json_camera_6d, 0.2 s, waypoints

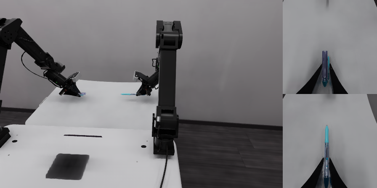R -18 -2 922, -71 57 42, 2 -57 82, 10. L -352 3 933, 70 61 37, -4 55 -83, 15. Camera 572, 0 -82 -57
{"right": {"position": [-0.018, -0.002, 0.922], "rotation": [-0.709, -0.588, -0.389, 0.024, -0.572, 0.820], "gripper": 0.010}, "left": {"position": [-0.352, 0.003, 0.933], "rotation": [0.717, -0.566, -0.406, -0.036, 0.552, -0.833], "gripper": 0.015}}

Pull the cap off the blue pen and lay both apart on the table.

{"right": {"position": [-0.007, 0.015, 0.927], "rotation": [-0.712, -0.593, -0.376, 0.022, -0.554, 0.832], "gripper": 0.000}, "left": {"position": [-0.364, 0.010, 0.941], "rotation": [0.711, -0.568, -0.414, -0.043, 0.553, -0.832], "gripper": 0.000}}
